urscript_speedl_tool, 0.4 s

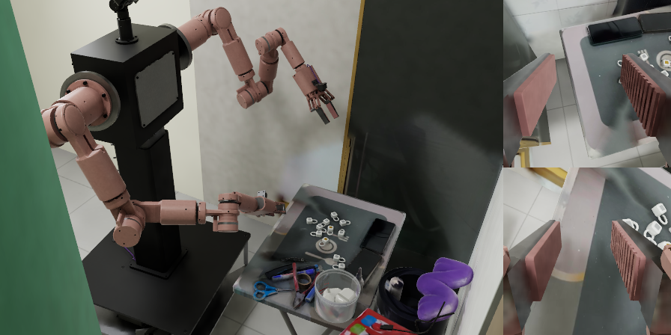R 86 1038 1253, 46 65 61, 89 -41 -23, 35. L 272 807 1482, 52 71 -47, -67 0 -74, 45. Base. Camera 1124, 0 57 82, 100 0 0

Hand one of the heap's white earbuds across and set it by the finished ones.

speedl(in_tool([0.000, 0.000, 0.000, 0.00, 0.00, 0.00]), a=5) # right
rq_move(142) # right
speedl(in_tool([0.000, 0.000, 0.000, 0.00, 0.00, 0.00]), a=5) # left
rq_move(111) # left
set_base([0.048, 0.000, 0.000])
